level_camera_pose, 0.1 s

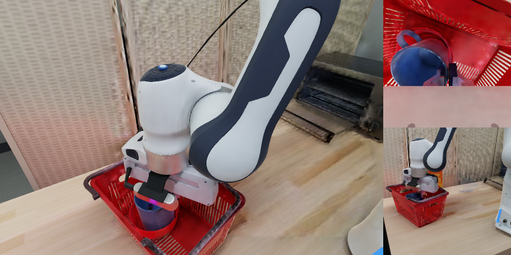R -55 398 330, -3 100 3, 91 4 -41, 5. Camera 502, -1 53 85, 100 2 0
R486599333497600503591504459005

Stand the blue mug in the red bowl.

R486600332495600502591506459000
